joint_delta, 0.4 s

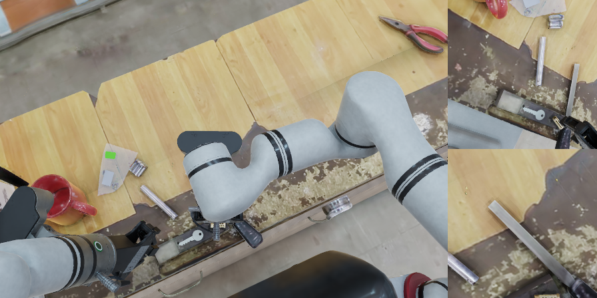R joints 81 107 -127 -84 -109 -99 292, 249 0 71, -1 0 -100, -42 -91 1, 38. L joints 73 26 6 117 31 45 -241, 233 121 219, 0 -35 -94, 44 -84 32, 0. Camera 135 44 911, 27 -13 -95, -43 -90 0

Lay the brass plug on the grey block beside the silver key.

R516396589409598402526499
